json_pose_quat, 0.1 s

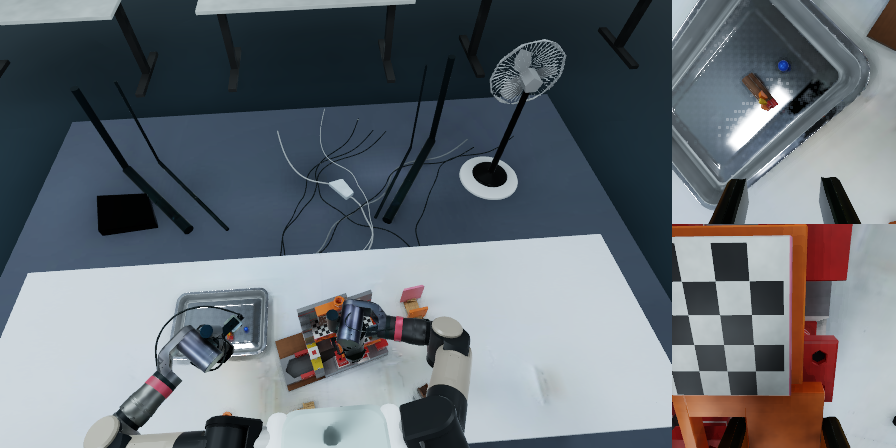R 320 -74 106, 1 -2 -100, -96 -26 0, 41. L 346 344 169, 35 0 -94, -66 -71 -25, 45. Camera -96 -14 1426, 57 -3 -82, -8 -100 -2
{"right": {"position": [0.320, -0.074, 0.106], "rotation": [0.004, 0.795, -0.607, 0.010], "gripper": 0.041}, "left": {"position": [0.346, 0.344, 0.169], "rotation": [0.069, -0.910, 0.375, -0.163], "gripper": 0.045}}

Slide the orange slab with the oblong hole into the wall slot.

{"right": {"position": [0.324, -0.076, 0.104], "rotation": [0.005, 0.793, -0.609, 0.009], "gripper": 0.000}, "left": {"gripper": 0.046}}
